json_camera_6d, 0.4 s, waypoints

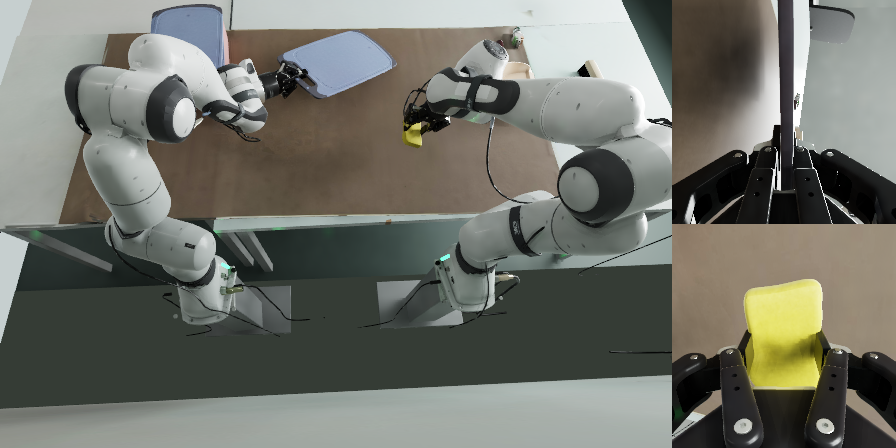R 241 -292 1124, -36 30 88, 93 19 32, 51. L -106 -492 1183, 79 -45 41, 17 -49 -85, 8. Camera 1041, 1 -36 -93
{"right": {"position": [0.241, -0.292, 1.124], "rotation": [0.072, -0.935, 0.348, 0.928, 0.191, 0.319], "gripper": 0.051}, "left": {"position": [-0.106, -0.492, 1.183], "rotation": [-0.586, -0.747, 0.312, 0.170, -0.490, -0.855], "gripper": 0.008}}

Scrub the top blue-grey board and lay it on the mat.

{"right": {"position": [0.240, -0.291, 1.122], "rotation": [0.070, -0.935, 0.348, 0.927, 0.190, 0.323], "gripper": 0.011}, "left": {"position": [-0.085, -0.494, 1.232], "rotation": [-0.618, -0.730, 0.292, 0.127, -0.460, -0.879], "gripper": 0.000}}
